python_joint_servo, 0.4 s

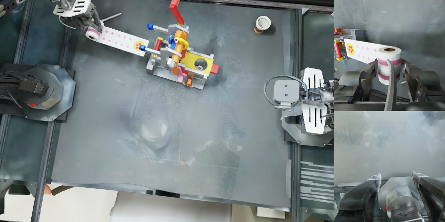R joints 12 -42 32 -3 84 14, -33 -281 245, -1 26 -97, 100 -1 -1, 48. L joints 73 -16 42 -33 64 9, 202 293 129, -10 -49 -87, 18 85 -50, 39. Camera -196 22 919, 19 1 -98, 9 -100 1
right.servo_j([0.213, -0.739, 0.567, -0.047, 1.470, 0.241])
right.gripper.move(0.048)
left.servo_j([1.273, -0.274, 0.733, -0.573, 1.115, 0.151])
left.gripper.move(0.039)

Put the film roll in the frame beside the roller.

right.servo_j([0.213, -0.697, 0.569, -0.038, 1.468, 0.234])
right.gripper.move(0.049)
left.servo_j([1.271, -0.259, 0.751, -0.611, 1.072, 0.146])
left.gripper.move(0.000)
